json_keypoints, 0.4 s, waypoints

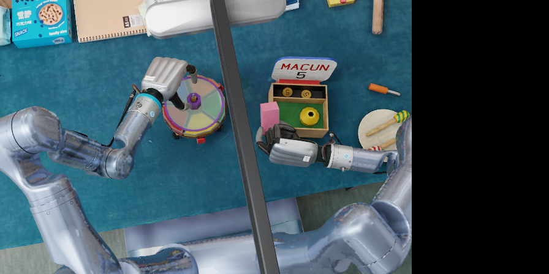R 316 -171 139, 81 20 -55, -19 98 8, 40, tips -11 98 124, -23 129 147, -29 85 92, -45 83 82, -60 78 70. L 402 18 222, -14 -54 -83, 92 -38 9, 52, tips -1 87 124, 15 129 146, 19 66 66, 34 65 59, 50 71 53. Camera -5 43 1221, 28 -4 -96, -15 -99 0
{"right": {"points": [219.6, -195.1, 205.7, 322.1, -200.2, 136.7, 310.6, -141.1, 141.6], "thumb": [-10.7, 98.3, 123.7], "index": [-22.7, 128.8, 146.9], "middle": [-29.5, 84.8, 92.0], "ring": [-45.0, 82.8, 82.0], "little": [-60.0, 77.9, 70.3]}, "left": {"points": [419.5, 83.6, 321.4, 435.4, 4.8, 225.4, 369.4, 31.7, 219.1], "thumb": [-1.1, 87.3, 124.0], "index": [15.0, 129.4, 145.9], "middle": [18.7, 65.5, 66.3], "ring": [33.8, 65.5, 59.1], "little": [49.9, 71.2, 53.2]}}

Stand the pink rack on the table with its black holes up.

{"right": {"points": [175.8, -162.0, 172.8, 295.1, -148.5, 150.0, 280.6, -104.6, 146.9], "thumb": [-10.7, 98.2, 123.8], "index": [-22.7, 128.6, 146.9]}, "left": {"points": [406.9, 44.5, 308.6, 397.8, -52.2, 230.0, 345.9, -8.5, 213.3], "thumb": [-1.2, 88.0, 123.1], "index": [15.1, 128.7, 145.8]}}
